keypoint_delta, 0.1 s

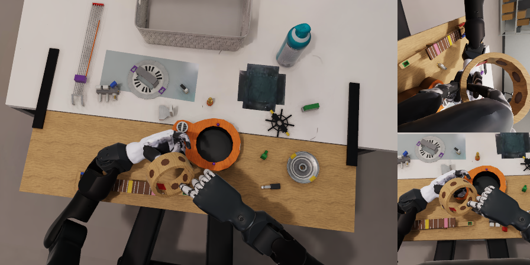R -35 828 44, -73 60 33, -52 -80 29, 9, tips -16 99 166, -15 135 175, -33 104 137, -39 104 115, -53 104 115. L -45 832 119, 42 -80 -42, 70 -1 71, 41, tips 42 103 149, 42 169 146, 50 116 106, 63 116 91, 86 113 82. Camera 1038, 0 98 20, 100 0 0

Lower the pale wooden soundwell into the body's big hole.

R500500500496493503505507498t500500500i500500500 L524501490466473522458479517t500500500i500499500l500500500
